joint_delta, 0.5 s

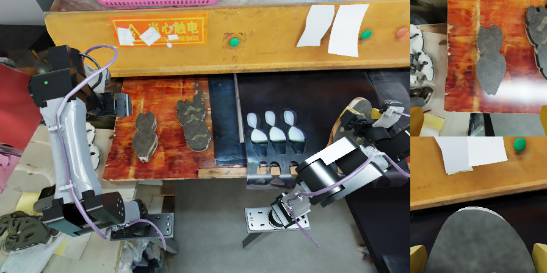R joints -67 86 45 24 -66 -6, 276 -505 357, 99 -1 -11, -3 -99 -16, 83. L joints 13 77 98 -83 6 11, 272 275 439, 47 0 -88, 0 -100 1, 93. Camera -154 4 970, 51 -1 -86, -5 -100 -2

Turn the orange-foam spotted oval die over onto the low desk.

R506471513540501508459
